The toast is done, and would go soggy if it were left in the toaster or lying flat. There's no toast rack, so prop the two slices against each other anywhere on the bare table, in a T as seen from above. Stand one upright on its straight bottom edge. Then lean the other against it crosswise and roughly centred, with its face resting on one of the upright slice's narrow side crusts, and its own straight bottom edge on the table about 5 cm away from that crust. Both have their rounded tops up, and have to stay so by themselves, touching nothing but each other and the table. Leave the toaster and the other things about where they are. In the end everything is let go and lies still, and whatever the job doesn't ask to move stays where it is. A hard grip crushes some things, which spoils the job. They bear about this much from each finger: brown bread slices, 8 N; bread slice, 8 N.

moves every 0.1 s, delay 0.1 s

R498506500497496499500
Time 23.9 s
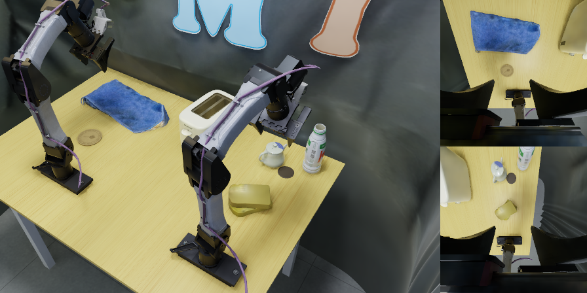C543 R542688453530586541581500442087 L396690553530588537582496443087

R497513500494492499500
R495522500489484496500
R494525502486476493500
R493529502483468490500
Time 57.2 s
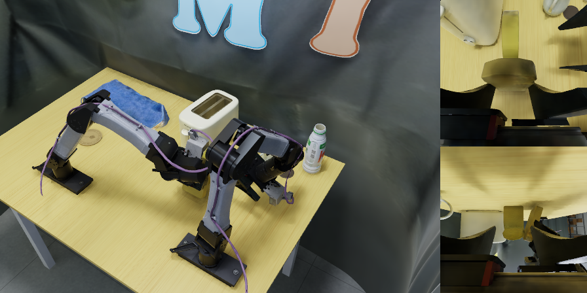C543 R517745470452583528444496417086 L486746472547559565581500442076

L498510499
L498511499
L499511499
L499510499
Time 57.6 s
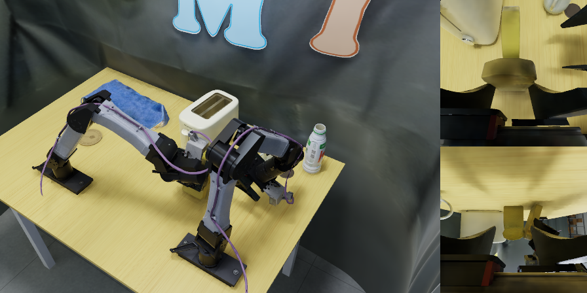C543 R517745470452583528444496417086 L486748472547559565581500442076

L499509499
L498508499
L498508499
L498508499
L499508499
L499508499
L499508500
L499507500
L499507500
L499507500
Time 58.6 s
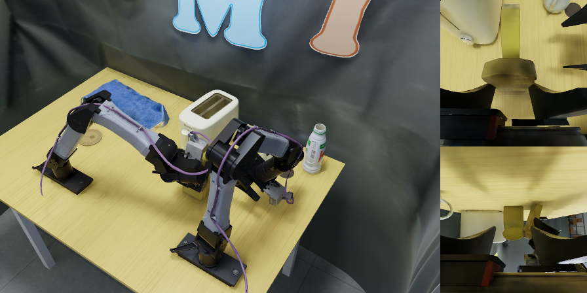C543 R517745470452583528444496417086 L486748472547560565581500441076

L499506500
L499504500
L499503500
L500500500500500500500
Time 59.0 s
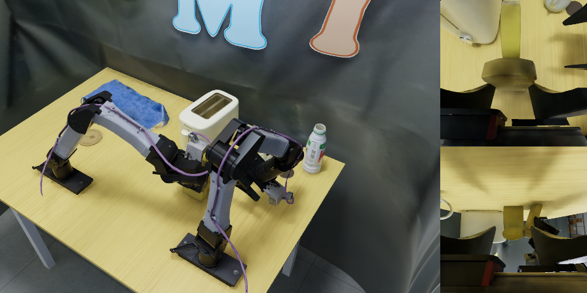C543 R517745470452583528444496417086 L486749472547560565581500441076

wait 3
L500500500500500500514
L500500500500500500512
L500500500500500500507
L500497500
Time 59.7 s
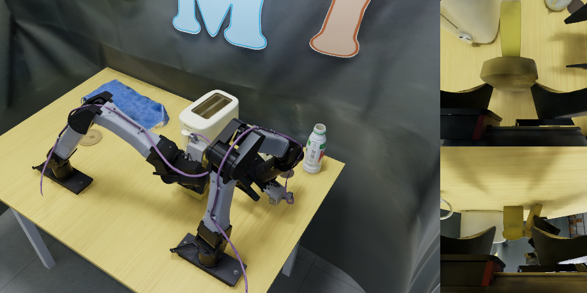C543 R517745470452583528444496417086 L486750472547560565581501441087

L500497500
L500497500
L501490494499500498500
L502483488498500496500
L501480483498500495500
L501477480498500494500
L499475475497500493500
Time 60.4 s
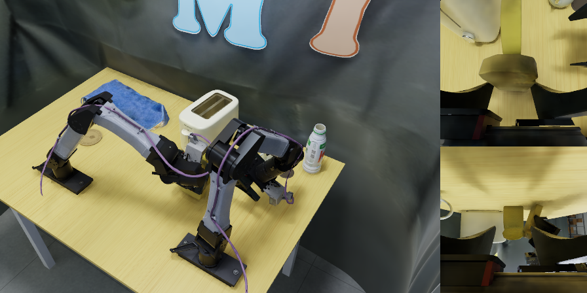C543 R517745470452583528444496417086 L484750471545561566581503441087

L498474474497499492500
L493473470497499492500
L489474465498499492500
L488475466498499492500
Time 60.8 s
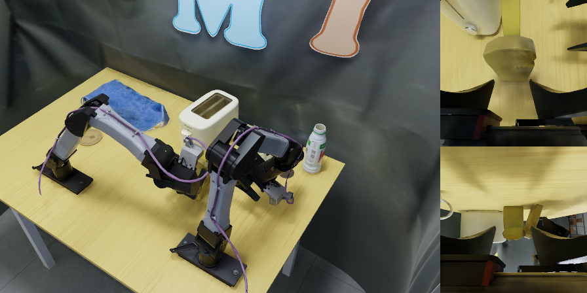C543 R517745470452583528444496417086 L478747463543562566580507440087

L491477469498498491500
L498480480498497491500
L505483488497497491500
L508486493498498492500
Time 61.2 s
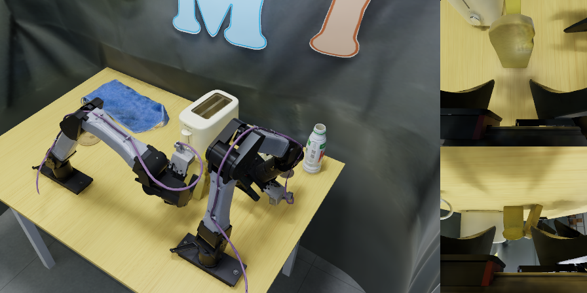C543 R517745470452583528444496417086 L474745457544561566580506441087

L507487495499499493500
L507488495499499494500
L506488495499499494500
L505489495499500495500
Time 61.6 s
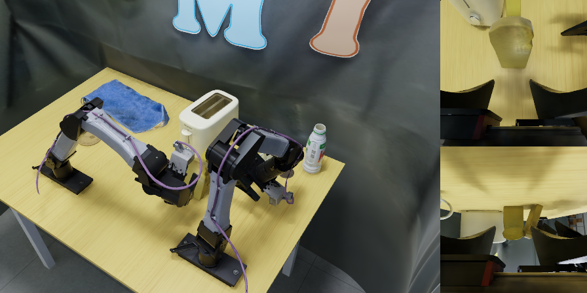C543 R517745470452583528444496417086 L475743456545560566581502442087

L502493497
L501494498
L501495499
L501495499
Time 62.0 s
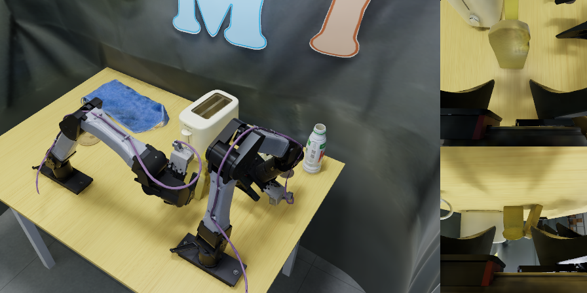C543 R517745470452583528444496417086 L475743456546559566581501442087

L501495499
L501496499
L500496499
L500496500
L500497500
L500497500
hold
